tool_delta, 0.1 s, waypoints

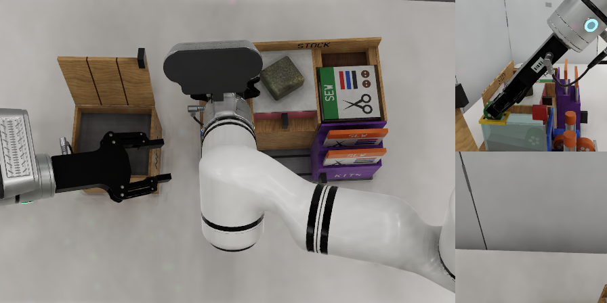R -5 756 335, -3 70 71, 100 0 5, 14. L -95 767 210, 90 37 23, 22 7 -97, 41. Camera 905, 0 96 28, 100 0 0

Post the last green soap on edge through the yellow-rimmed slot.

R496500503500500500486 L500500500500499501501
